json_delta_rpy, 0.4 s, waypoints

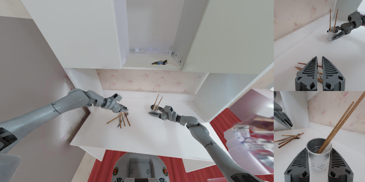R 546 -131 56, 63 68 -37, 73 -68 0, 100. L 498 126 129, 36 -53 -77, -83 -56 0, 21. Base. Camera 55 23 699, 78 1 -63, 0 -100 -1

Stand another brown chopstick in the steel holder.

{"right": {"position": {"x": 0.1, "y": 0.3, "z": 0.1}, "rotation": {"roll": 0.0, "pitch": 0.1, "yaw": 0.0}, "grip": 0.80}, "left": {"position": {"x": 5.2, "y": 74.0, "z": -32.4}, "rotation": {"roll": 16.5, "pitch": 10.8, "yaw": 1.2}, "grip": 0.22}}
